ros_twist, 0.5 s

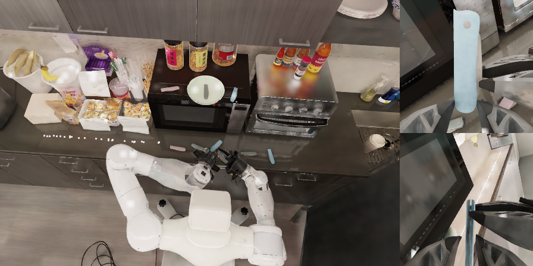R 436 -34 154, 44 83 34, -87 30 39, 13. L 431 -3 146, 82 -22 -53, -44 -83 -34, 20. Camera -84 34 1216, 50 3 -87, 10 -100 2

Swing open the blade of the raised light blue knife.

right_twist: {linear: {x: 0.000, y: 0.000, z: -0.001}, angular: {x: 0.00, y: 0.00, z: 0.00}}
right_gripper: {position: 0.000}
left_twist: {linear: {x: 0.000, y: 0.001, z: 0.000}, angular: {x: 0.00, y: 0.00, z: 0.00}}
left_gripper: {position: 0.000}
